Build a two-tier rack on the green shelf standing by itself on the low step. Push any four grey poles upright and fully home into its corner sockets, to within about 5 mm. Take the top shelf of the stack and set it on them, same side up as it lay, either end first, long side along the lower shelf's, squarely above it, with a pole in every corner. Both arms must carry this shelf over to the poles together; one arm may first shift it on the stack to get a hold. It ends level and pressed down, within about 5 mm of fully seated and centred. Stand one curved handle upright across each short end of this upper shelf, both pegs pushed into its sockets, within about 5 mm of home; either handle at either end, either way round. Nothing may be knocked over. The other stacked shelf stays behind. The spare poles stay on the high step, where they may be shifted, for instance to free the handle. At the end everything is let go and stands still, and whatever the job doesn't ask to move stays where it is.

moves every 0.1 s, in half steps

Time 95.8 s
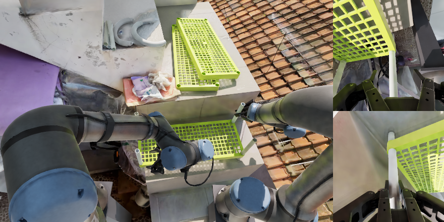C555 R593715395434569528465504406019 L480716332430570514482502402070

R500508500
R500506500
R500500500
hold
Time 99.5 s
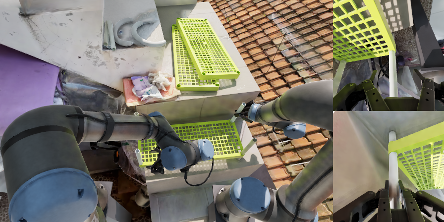C555 R593717397430565528464502407019 L480716332430570514482502402070

R497506501
hold
R498504499499498497490
R498504499
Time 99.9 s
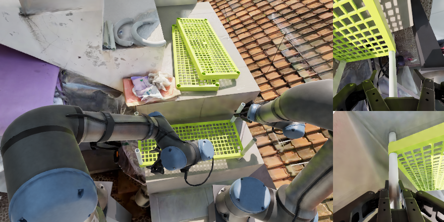C555 R593718397430566527465502406019 L480716332430570514482502402070

R498506499
R499504502
R499504502
R499506502
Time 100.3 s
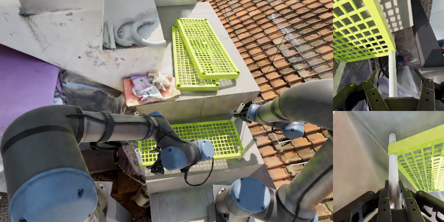C555 R593719397430567527465502406019 L480716332430570514482502402070

R500506500
R500508500
R500500500
hold
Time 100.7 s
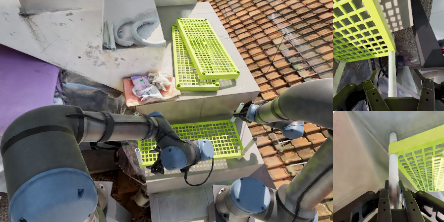C555 R593719397430566527465502406019 L480716332430570514482502402070

R501498498
hold
hold
hold
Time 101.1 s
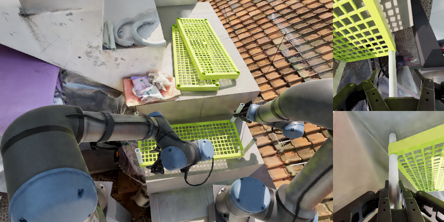C555 R593719397430566527465502406019 L480716332430570514482502402070

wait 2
R500496500
R502496501
R504496502
R505498503
R508498502
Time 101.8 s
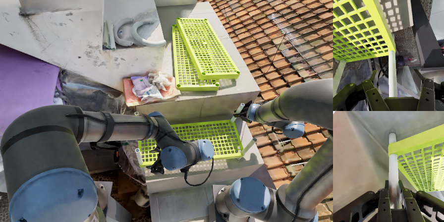C555 R593719397430567527465501406019 L480716332430570514482502402070

R508498502
R508498502
R505498503
R505498503
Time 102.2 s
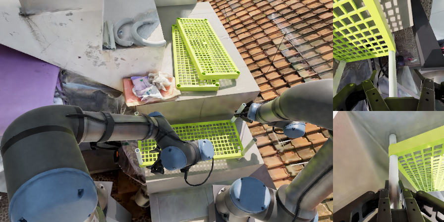C555 R594719397430567527465501406019 L480716332430570514482502402070

R507498504
R507498504
R509498505
R507498504
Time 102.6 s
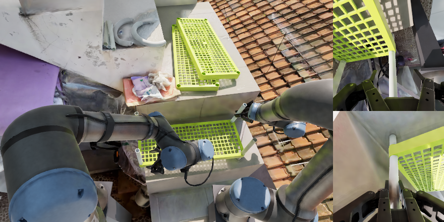C555 R595719397430567526465501406019 L480716332430570514482502402070

R507498504
R504498505
R504498505
R504498505
R504498505
R504498505
R504498505
R504498505
R501498503
R498500504
R496500503
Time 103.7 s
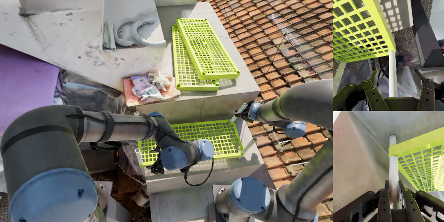C555 R595718397430567527465501406019 L480716332430570514482502402070

R495500502
R496500500
R496500500
R496500500497500501490
